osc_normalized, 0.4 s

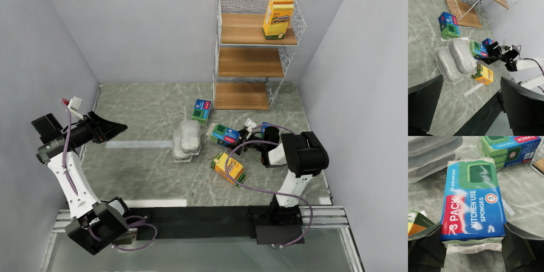R 337 -147 62, 50 84 -19, 86 -51 -1, 65. L 246 283 310, 71 -68 -17, -39 -59 71, 84. Camera -173 4 951, 51 -2 -86, -2 -100 1

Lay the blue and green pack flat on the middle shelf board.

[-0.003, -0.005, 0.124, 0.008, 0.000, -0.080, -0.17, 0.000, 0.000, 0.000, 0.000, 0.000, 0.000, -1.00]
